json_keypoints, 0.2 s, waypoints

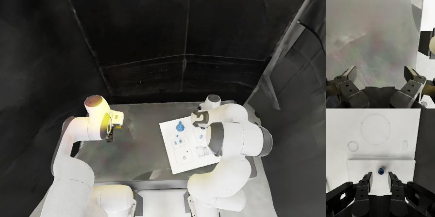R 452 -330 65, -6 -1 -100, 20 -98 0, 30. L 331 248 311, 1 2 -100, -100 3 -1, 85. Camera -85 -27 1222, 52 -1 -85, -5 -100 -2
{"right": {"points": [459.1, -329.3, 185.2, 446.7, -305.9, 65.6, 456.4, -354.8, 65.4]}, "left": {"points": [329.3, 245.6, 431.3, 278.2, 249.3, 310.8, 383.0, 246.4, 311.9]}}

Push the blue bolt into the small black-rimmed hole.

{"right": {"points": [461.9, -330.2, 169.8, 449.7, -306.7, 50.1, 459.5, -356.0, 50.0]}}
